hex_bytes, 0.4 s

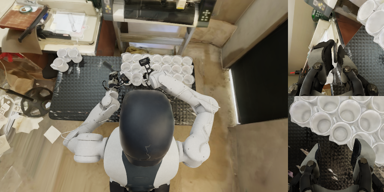R 36 970 479, -25 79 56, 91 0 42, 57. L -193 962 478, 3 20 98, 47 86 -19, 5. Camera 1220, 1 95 30, 100 -1 0

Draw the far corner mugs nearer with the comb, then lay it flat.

8017FB7FF80080080085C6035E986380A6CF641FFF
